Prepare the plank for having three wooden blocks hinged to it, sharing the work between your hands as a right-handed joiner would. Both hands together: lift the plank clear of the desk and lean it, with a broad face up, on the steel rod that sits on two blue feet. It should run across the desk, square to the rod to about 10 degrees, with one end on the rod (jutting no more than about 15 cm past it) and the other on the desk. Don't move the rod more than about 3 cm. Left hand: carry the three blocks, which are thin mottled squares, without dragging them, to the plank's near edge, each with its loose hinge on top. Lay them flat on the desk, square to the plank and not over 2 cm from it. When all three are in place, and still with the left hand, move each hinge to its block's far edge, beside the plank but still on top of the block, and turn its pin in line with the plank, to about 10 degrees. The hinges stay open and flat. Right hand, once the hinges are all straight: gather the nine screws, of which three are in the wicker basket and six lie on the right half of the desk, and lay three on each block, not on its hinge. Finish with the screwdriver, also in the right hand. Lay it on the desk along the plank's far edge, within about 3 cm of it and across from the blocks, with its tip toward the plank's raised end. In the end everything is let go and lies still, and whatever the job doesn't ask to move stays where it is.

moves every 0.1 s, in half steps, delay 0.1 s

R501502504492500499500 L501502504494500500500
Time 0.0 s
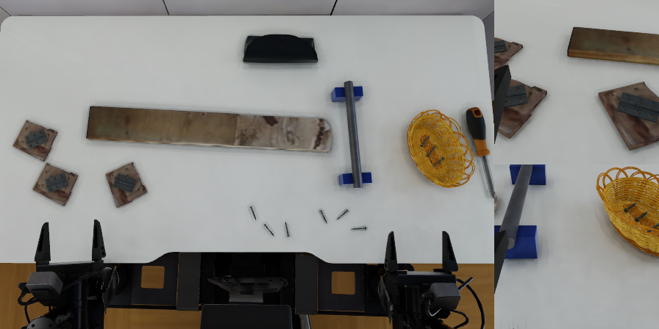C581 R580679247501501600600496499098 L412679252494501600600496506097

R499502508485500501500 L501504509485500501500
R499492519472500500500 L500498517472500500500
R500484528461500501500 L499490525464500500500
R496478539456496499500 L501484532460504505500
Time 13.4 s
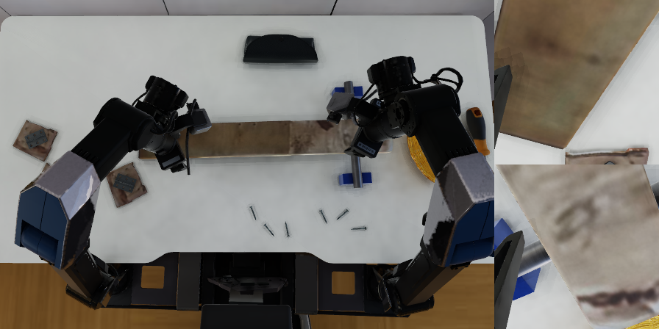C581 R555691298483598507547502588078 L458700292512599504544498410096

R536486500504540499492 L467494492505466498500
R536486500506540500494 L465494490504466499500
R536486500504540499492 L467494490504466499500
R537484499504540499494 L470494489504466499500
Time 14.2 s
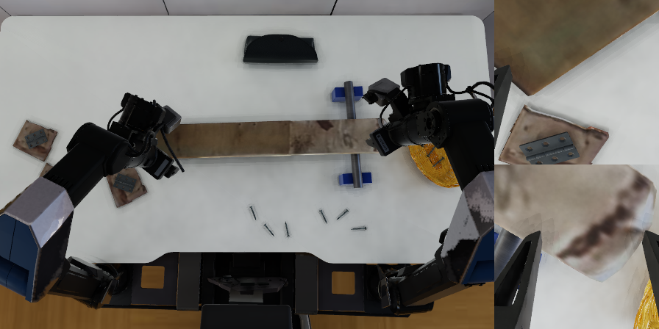C581 R570689298491598516589501546057 L449699288510599513582499443096

R536488500504540501491 L470494489504466499500
R538490501504540499494 L468494488504466499500
R536492500503540499492 L467494490506466500500
R536490500503540499494 L469494491506464500500
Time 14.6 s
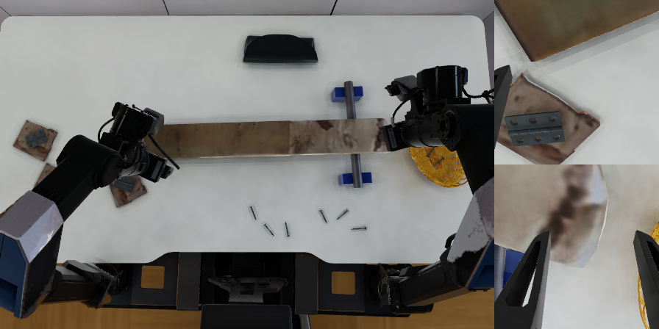C581 R576689298495598518597501523048 L445698285508598516592499461096

R536492500504540499491 L470494489506466500500
R536492500504540499494 L470494489506466502500
R537492499503540499492 L470494489504466501500
R536492500503540499494 L470496489504466499500
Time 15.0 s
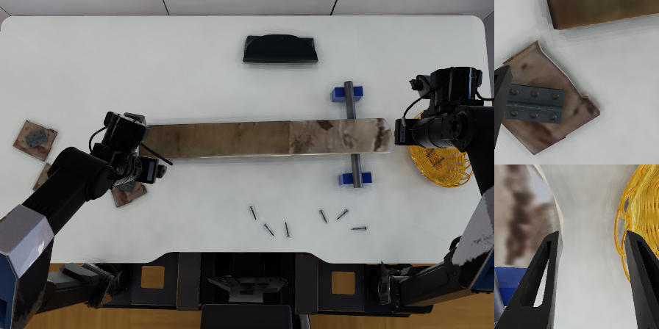C581 R583689298501598519600501492037 L440698283503598520599500487096

R534492500503540499491 L469496491506466500500
R534492500503540499494 L469494491506466502500
R536492500503538499492 L470494489506466502500
R537494503503540499494 L470494489506466502500
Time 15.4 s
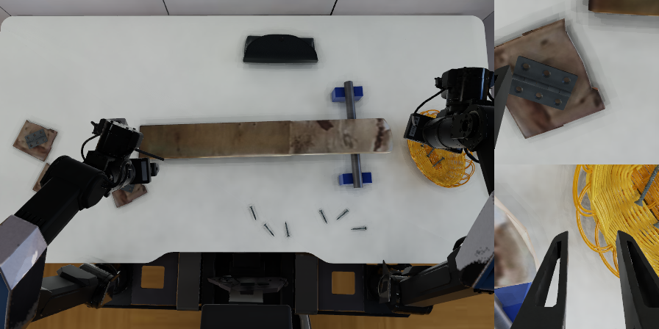C581 R589689297506598519595500468028 L436698281499597522600499508096

R537494503503540499492 L471494487506466502500
R533496502503538499494 L471496487504466501500
R523496502503524499500 L477496492501478503500
R518494502500510500500 L479496494501490503500
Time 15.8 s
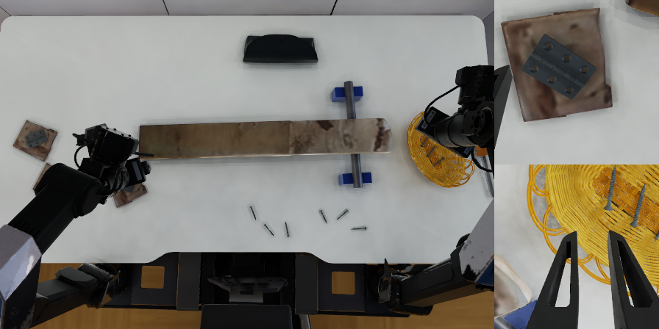C581 R596689297511598517583500444019 L432697278493597523595500531096

R521494501500508500500 L479496494504494501500
R523494502503508499500 L479496494504494501500
R519496501503506499500 L481496493504494501500
R516494502 L482496496502494501500
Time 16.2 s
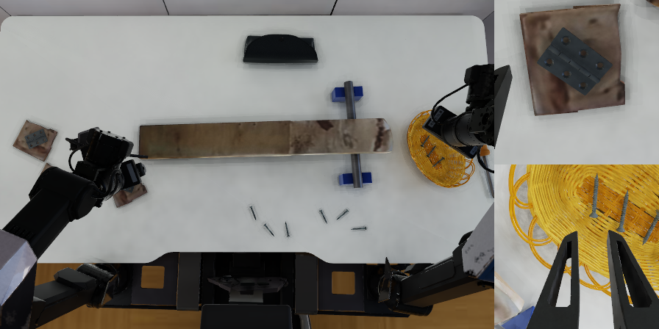C581 R599689297512598516581500441019 L429697277492597523594500533096

R518494502503506499500 L481496495502494501500
R518494502502506501500 L481496495504492501500
R512494502 L486496497503494503500
R506494502 L490496498
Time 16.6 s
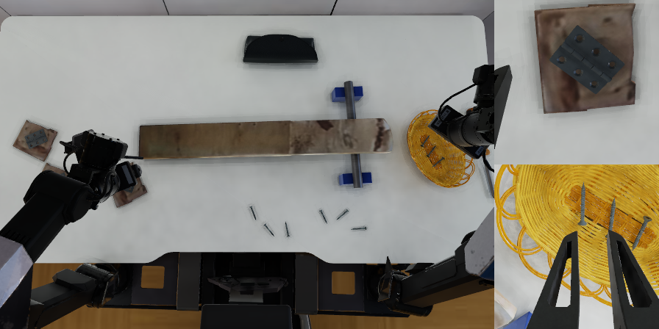C581 R602689297512598516579500439019 L427697276491597523593500536096

R501494503 L493498502
R501494503 L493498502
R501494503 L493498502
R502496501 L493496502
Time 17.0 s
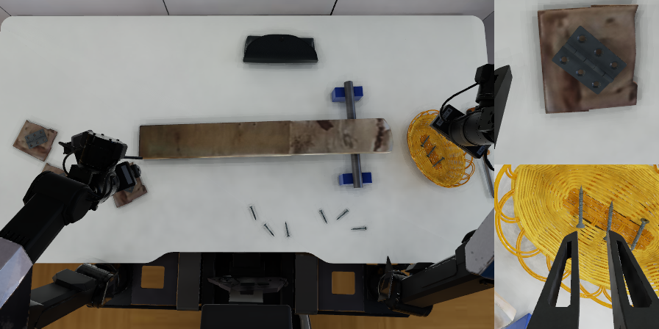C581 R602688298512598516579500439019 L427697276491597523593500536096

L496498501
hold
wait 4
L503524491
L509550482
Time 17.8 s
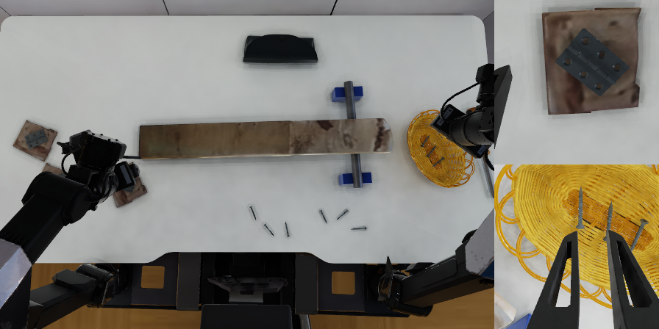C581 R602688298512598516579500439019 L426697276490597524593500537096

L508562477
L507560481
L504546489
L503538491
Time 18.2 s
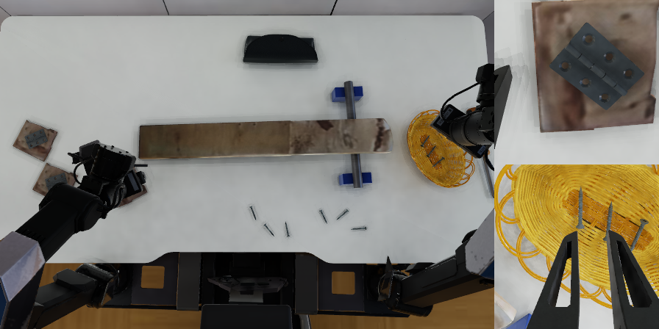C581 R602688298512598516579500439019 L427707274490596525593499538096

L501520496498502499462
L501510496498502499462
L505510493494502498476
L505510491494502498487
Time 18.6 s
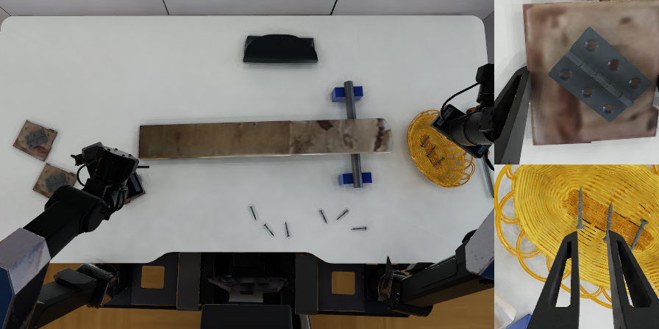C581 R602688298512598516579500439019 L427709274489596527593500538072

L505510491494502498487
L505510491494502498487
L505492491494502498490
L505474491494502498490
L503456497
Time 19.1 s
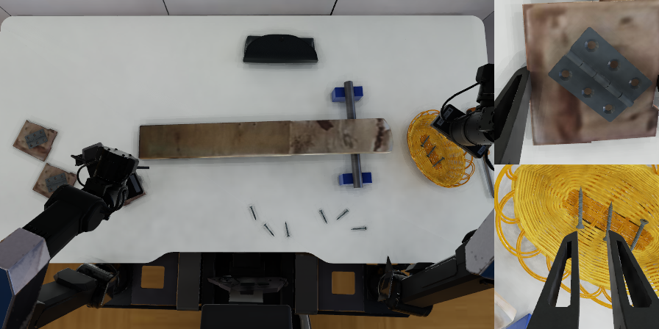C581 R602688298512598516579500439019 L427708273489596524593501538072

L505446504
L505464504
L505486504
hold
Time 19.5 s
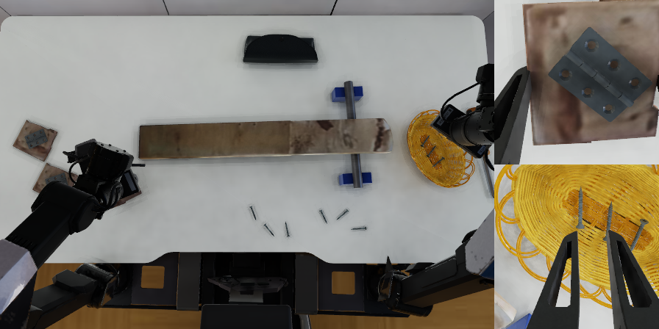C581 R602688298512598516579500439019 L427701273490596524593500538072

hold
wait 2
L526492499498508499490
L550484503500516500490
L567488508501524498490
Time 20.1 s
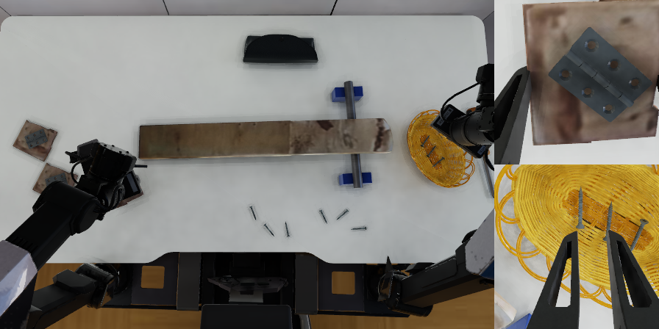C581 R602688298512598516579500439019 L432699273492597525594500533072

L574498508500526500490
L574504506499526502490
L576506507499526502490
L574508506500524500490
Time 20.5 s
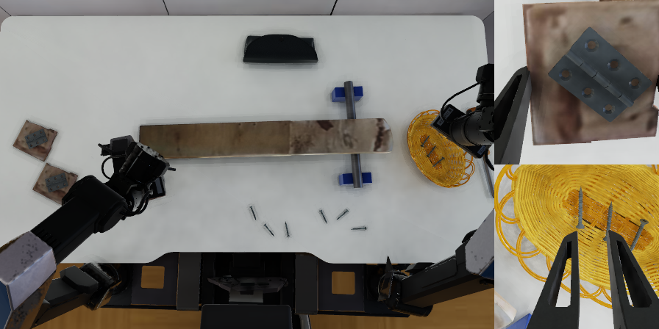C581 R602688298512598516579500439019 L446699274496597525599500516072

L574512506500524500490
L573518505500520500490
L572524507500516500490
L560534505500508500490
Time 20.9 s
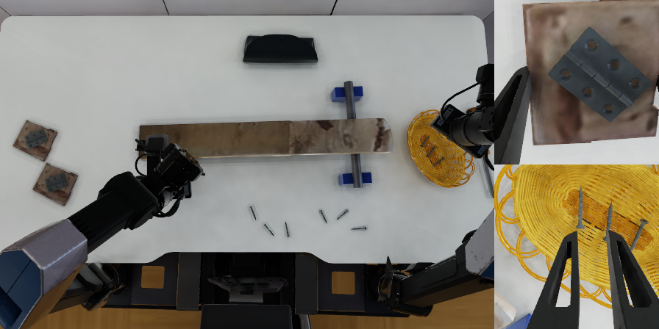C581 R602688298512598516579500439019 L458701275499597525600500504072

L549540505
L531536503
L516532502
L506518500501502503514
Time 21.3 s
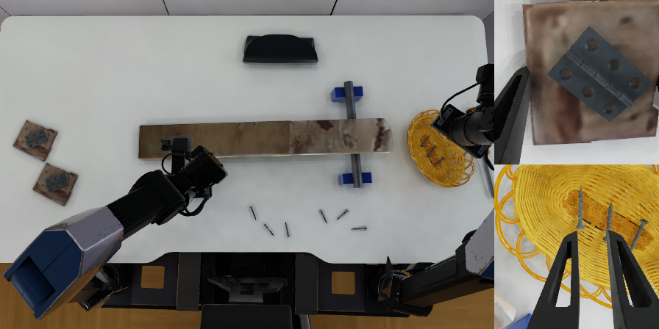C581 R602688298512598516579500439019 L466708276500597525600499502072

L503506499501502503514
L501502498500500500510
L500500500
L489476502
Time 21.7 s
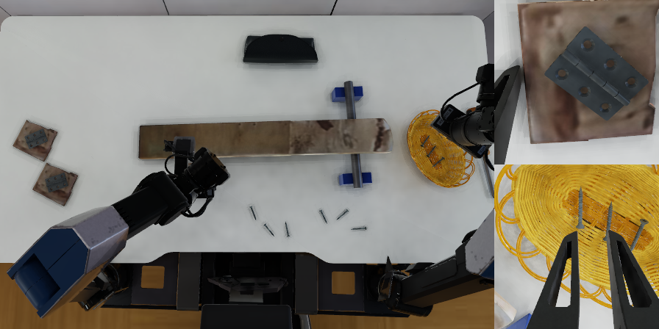C581 R602688298512598516579500439019 L467709276500596526600499502085

L479452505
L472436513501500498512
L469434516503500499512
L479460511503498499507
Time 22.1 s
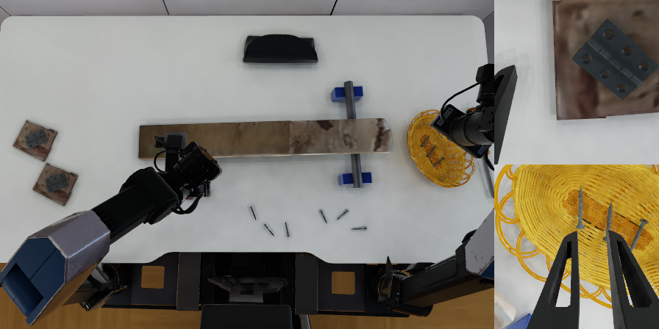C581 R602688298512598516579500439019 L463701276499597525600501501093

L492484505
hold
hold
hold
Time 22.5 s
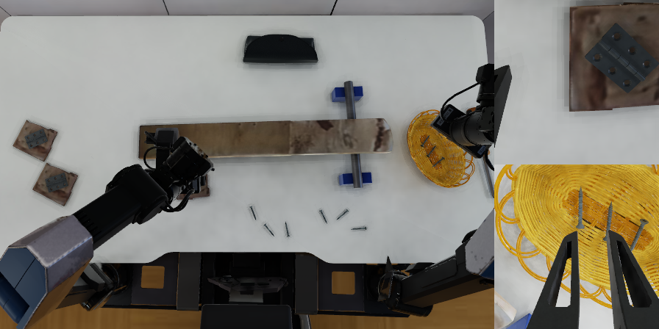C581 R602688298512598516579500439019 L461697278500596527600499502097

L496500505499498502500
L484500520500492500500
L469498540500482500500
L447498557500474500500
L428498569500466500500
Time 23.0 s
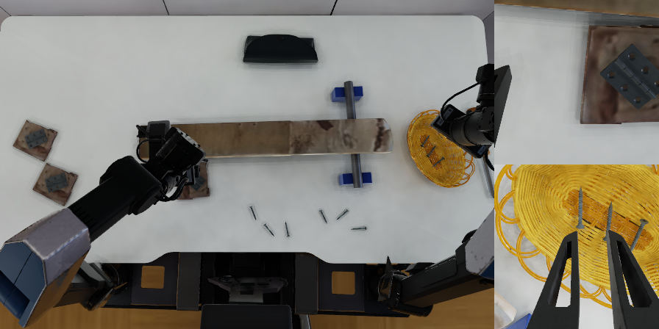C581 R602688298512598516579500439019 L455697284497596526599500512097

L406498576500460500500
L388496578498454499500
L368496575498450499500
L352498567500448500500
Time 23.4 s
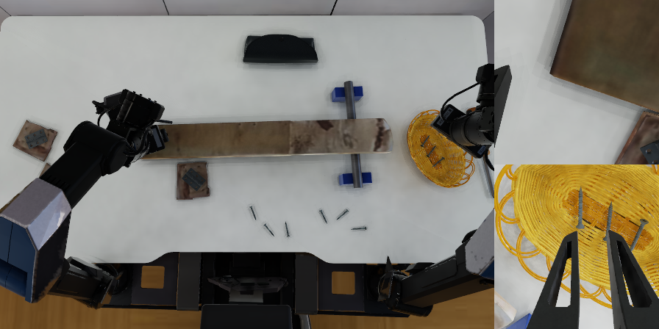C581 R602688298512598516579500439019 L435696299490597524591500540097

L338500554500446500500
L333500537500448500500
L332500522500450500500
L339500505500452500500
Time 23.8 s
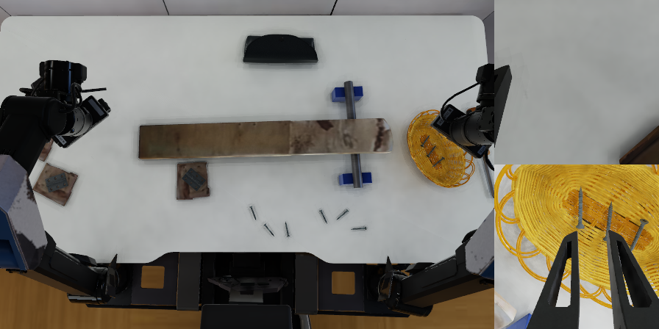C581 R602688298512598516579500439019 L403695307482597519572500569097

L350500492500456500500
L366500481500460500500
L391500477500468500500
L418502479500476500500
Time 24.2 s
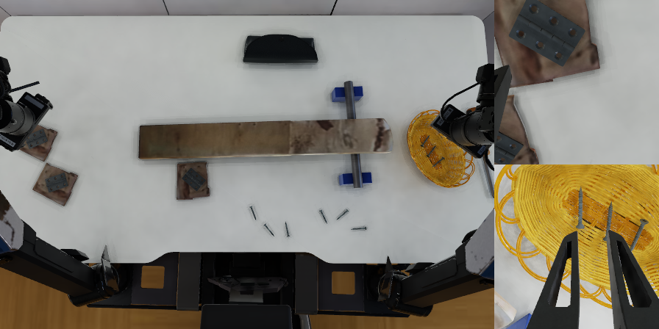C581 R602688298512598516579500439019 L377695304477596513551500586097

L452502487500486500500
L481502495
L496500501
hold
